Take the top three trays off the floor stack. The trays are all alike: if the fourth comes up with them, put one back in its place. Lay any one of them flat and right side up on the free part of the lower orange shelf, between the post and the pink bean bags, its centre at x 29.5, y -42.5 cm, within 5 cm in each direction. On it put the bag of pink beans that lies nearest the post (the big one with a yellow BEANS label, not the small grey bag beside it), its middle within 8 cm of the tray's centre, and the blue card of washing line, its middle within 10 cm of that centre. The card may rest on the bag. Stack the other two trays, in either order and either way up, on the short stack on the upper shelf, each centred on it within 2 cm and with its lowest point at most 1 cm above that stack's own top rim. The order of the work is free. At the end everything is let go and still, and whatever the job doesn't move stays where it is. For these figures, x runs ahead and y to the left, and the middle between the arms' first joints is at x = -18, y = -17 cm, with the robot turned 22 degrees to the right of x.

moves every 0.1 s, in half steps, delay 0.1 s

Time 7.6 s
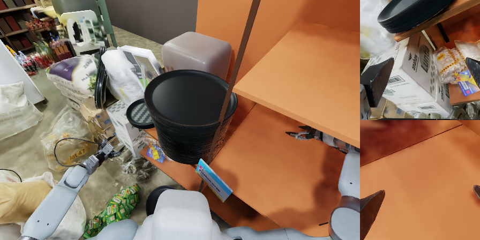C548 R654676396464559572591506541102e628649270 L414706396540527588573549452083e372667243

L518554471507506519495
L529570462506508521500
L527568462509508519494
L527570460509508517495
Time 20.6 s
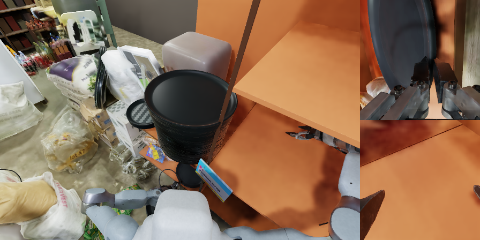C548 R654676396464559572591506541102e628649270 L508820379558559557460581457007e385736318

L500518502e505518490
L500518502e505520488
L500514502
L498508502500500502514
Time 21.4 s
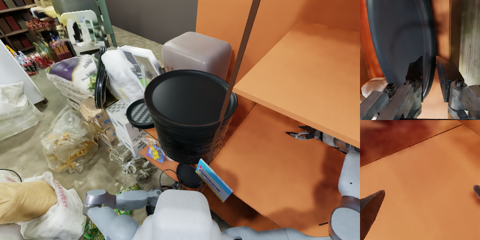C548 R654676396464559572591506541102e628649270 L508822379557559557460580456016e386738317

L500504502
L498504502
L498502502
hold
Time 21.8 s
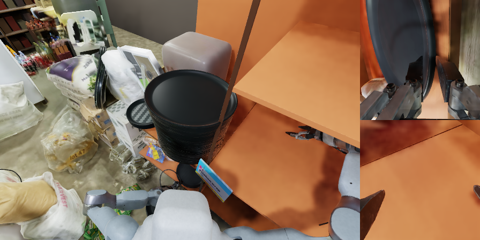C548 R654676396464559572591506541102e628649270 L508823379557560557460580456016e386738317

hold
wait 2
L483482483
L466464467
L463458465498496494500
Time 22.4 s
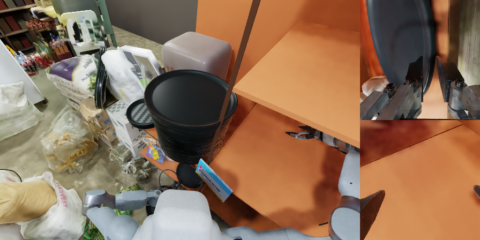C548 R654676396464559572591506541102e628649270 L506821378556560557459580456016e385737315

L468462473499492490500
L467478491499484482506
L467488506500478474506
L465498511500474472508e486518449
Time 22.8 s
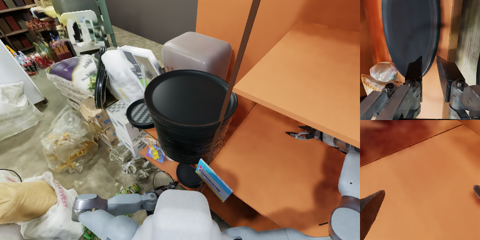C548 R654676396464559572591506541102e628649270 L499813375557553562471584454019e378733308

L461502517500474472505e492522451
L461504517498472472507
L458504521500472472505
L462502519500474472508
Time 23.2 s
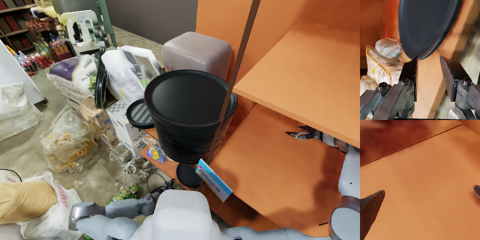C548 R654676396464559572591506541102e628649270 L493812380554541573499588452027e377737300

L462504519500474472506
L462502519500472470508
L464504519500472470505
L464504519500472472507
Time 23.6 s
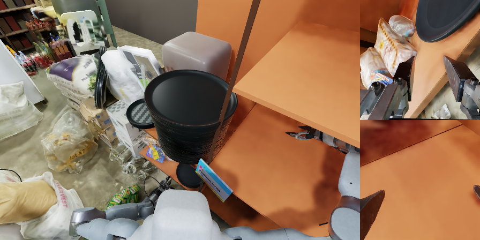C548 R654676396464559572591506541102e628649270 L486811384547529583527586455035e378742295

L464502521500472472505
L466502521500472474508
L466502523500472476505
L472502528498470478507
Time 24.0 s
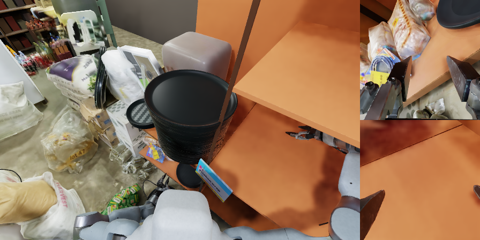C548 R654676396464559572591506541102e628649270 L479810389534520592551578464043e382748291

L473502532498468480505
L477500534499468482509
L477504536497466484506
L481506541495466486509
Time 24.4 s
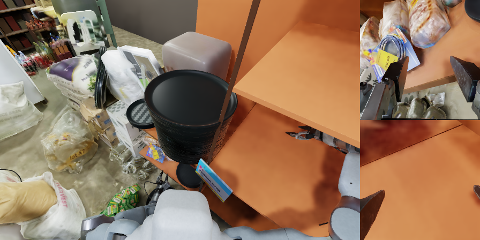C548 R654676396464559572591506541102e628649270 L474810396516518597568569476051e389757289

L484502545495464488507
L486502547495462492510
L490504549494462494507
L492504556492462495510
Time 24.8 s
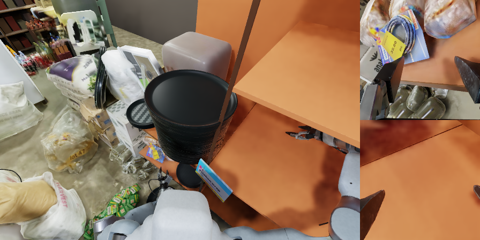C548 R654676396464559572591506541102e628649270 L472811405492521597577564493062e402767290

L491502560492460497507
L492500556492464497510
L492504546492470497506
L489504537494474498500
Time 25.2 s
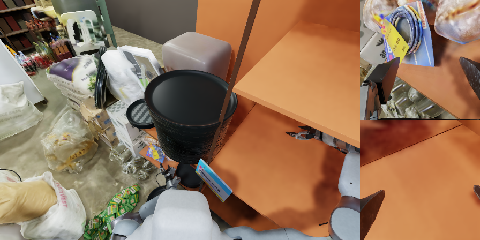C548 R654676396464559572591506541102e628649270 L471812415469527591578562509072e421776295

L494504522498484498500
L495504516498488500506e526498528
L493506515496486500506e526496530
L500498520498488500505
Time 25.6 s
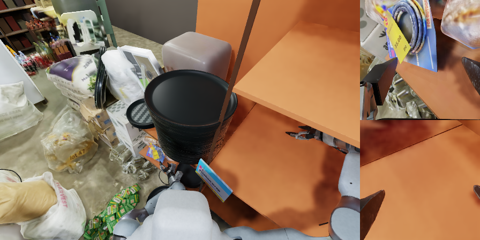C548 R654676396464559572591506541102e628649270 L470813420458530586577561517077e431777300

L499500516498490500500
L495504514496490500500
L495502516496488500500
L497500514498488498500
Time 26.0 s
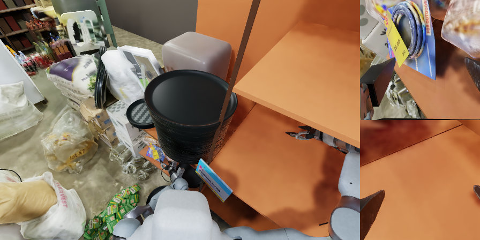C548 R654676396464559572591506541102e628649270 L470812423452531582576562521080e437777304

L497502508498494500500
L496504502e497496512
L496504500e493496510
hold
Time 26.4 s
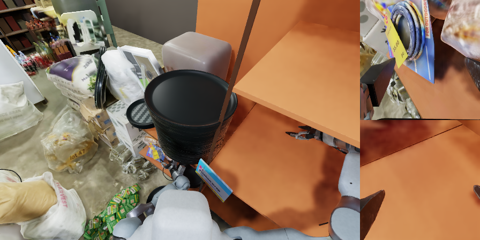C548 R654676396464559572591506541102e628649270 L470813425449532580575562523080e440777306

hold
hold
L483502515496496500500
L467504532492494499500
L463502539496494500500
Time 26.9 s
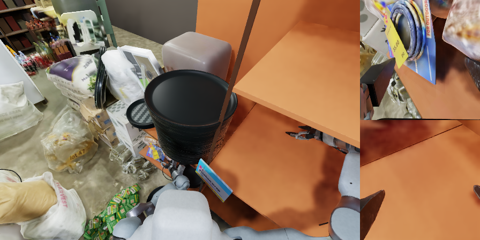C548 R654676396464559572591506541102e628649270 L468813426448534579575562523080e440776307

L467504536498494500500
L470510530500496502500e491482533
L474508530502496502500e491480535
L478502502502496504491
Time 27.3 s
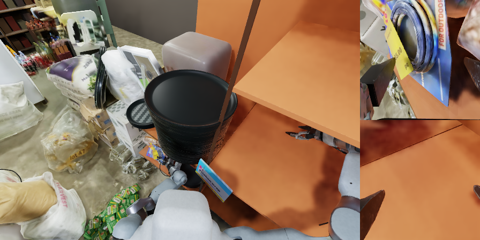C548 R654676396464559572591506541102e628649270 L462815433445535576574563525080e439774312

L480502474500496502491
L483504461500496500484
L481506458500496500488
L483504461500496498483
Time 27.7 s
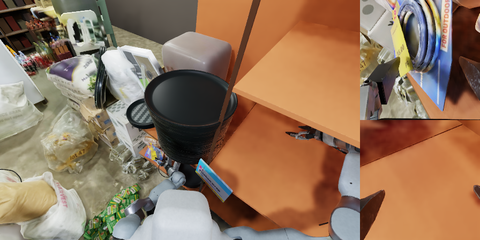C548 R654676396464559572591506541102e628649270 L458815429442533575572564527068e437774311

L481504460500496498489
L485506467500496498460
L488508473498496500460
L491500481498500500460
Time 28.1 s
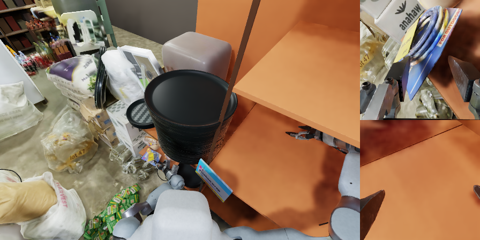C548 R654676396464559572591506541102e628649270 L454815422440533573571564530045e433775306

L495498486498504498460
L496486478500516498460
L498474468500526498460
L499466462500530500490
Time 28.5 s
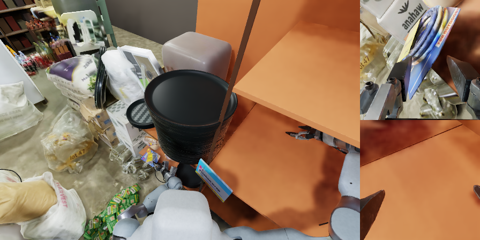C548 R654676396464559572591506541102e628649270 L452813419445533576573564525042e426775302

L505462462500532498461
L506474476500520498462
L505488490500506500463
L508496499500502500464
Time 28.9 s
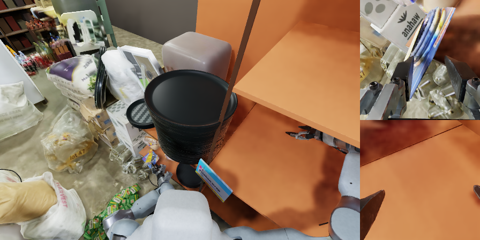C548 R654676396464559572591506541102e628649270 L451809413457534584576564513037e411771296

L504498498500500500465
L504498498
L504500500
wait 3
L516490475506512496490
L530482450512524495490
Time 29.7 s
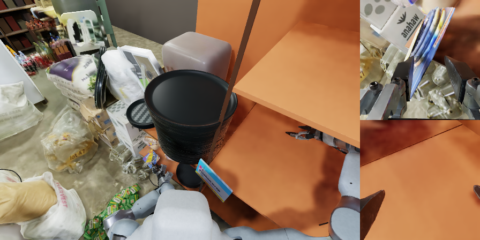C548 R654676396464559572591506541102e628649270 L452808413459533585576563513037e410770296

L528486444510524497490
L533488442508524497490
L535480440512528497490
L528486446510524497490
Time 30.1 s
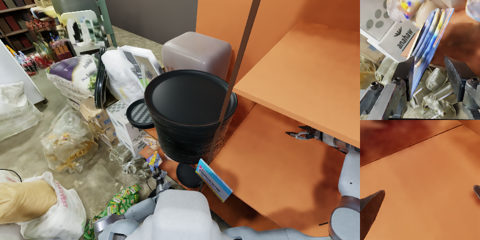C548 R654676396464559572591506541102e628649270 L458804403475526593580560505036e399765290

L532490444508526497490
L539484443510530497490
L528490454506522500490
L533494458506524502490
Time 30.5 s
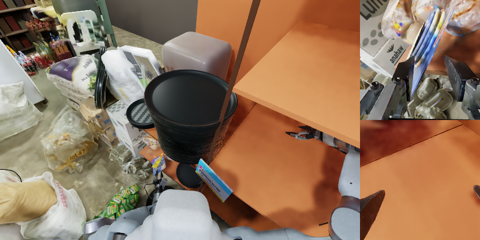C548 R654676396464559572591506541102e628649270 L464801392493519598581559494036e389758286

L545488457508532503490
L551494458506538504490
L555496466506538506490
L556496480505538510490
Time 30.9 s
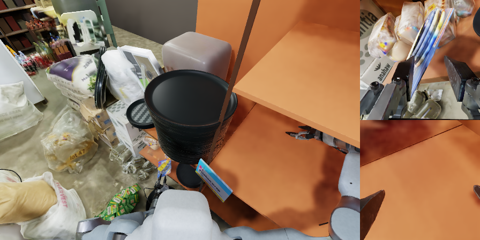C548 R654676396464559572591506541102e628649270 L474799384515515598576561479036e383752286

L557500488503536514490
L557500494503536514490
L558500496503536514490
L556500498503536514490
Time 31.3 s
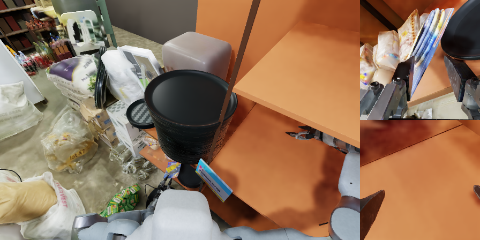C548 R654676396464559572591506541102e628649270 L487799381540515590562568461036e380746291

L556500498503536514490
L556500498505536514490
L556502498505536514490
L554504498503538514490
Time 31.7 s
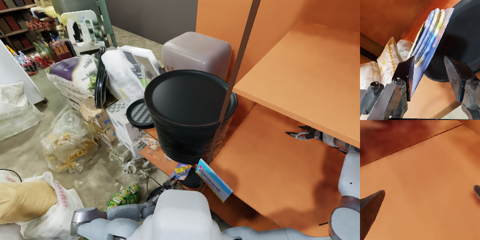C548 R654676396464559572591506541102e628649270 L500800379561519577543574448036e378742296

L552502500503536514490
L552500502505536514490
L556500500505536514490
L558500500505536514490
